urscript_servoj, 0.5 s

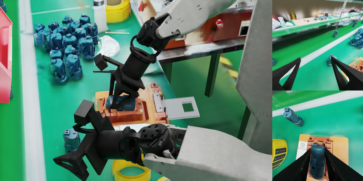R joints -27 -43 67 114 -83 -36 -39, 439 6 62, 38 44 -81, 51 -83 -21, 39. L joints -31 4 2 -126 4 27 0, 447 238 143, 93 -1 -37, -1 -100 0, 89. Camera 149 657 755, 24 -69 -68, -94 -33 0
servoj([-0.4708, -0.7447, 1.1720, 1.9894, -1.4565, -0.6347, -0.6817]) # right
rq_move(144) # right
servoj([-0.5393, 0.0639, 0.0321, -2.2050, 0.0696, 0.4725, -0.0024]) # left
rq_move(2) # left

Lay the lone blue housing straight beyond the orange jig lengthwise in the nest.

servoj([-0.4874, -0.7381, 1.1868, 1.9729, -1.4633, -0.6389, -0.6797]) # right
rq_move(156) # right
servoj([-0.5412, 0.0627, 0.0291, -2.2018, 0.0676, 0.4678, -0.0041]) # left
